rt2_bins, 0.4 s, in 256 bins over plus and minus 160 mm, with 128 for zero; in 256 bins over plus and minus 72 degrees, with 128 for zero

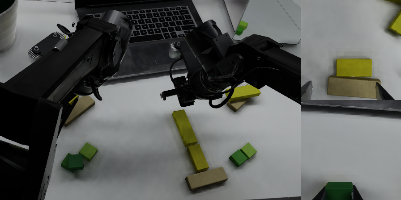R 435 -35 54, 31 10 -94, 31 -95 0, 27. L 418 218 67, 27 31 -91, 75 -66 0, 71. Camera -8 200 708, 54 -19 -82, -7 -98 19

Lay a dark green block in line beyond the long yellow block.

0 135 135 120 127 132 125 211 128 129 129 128 128 128 47
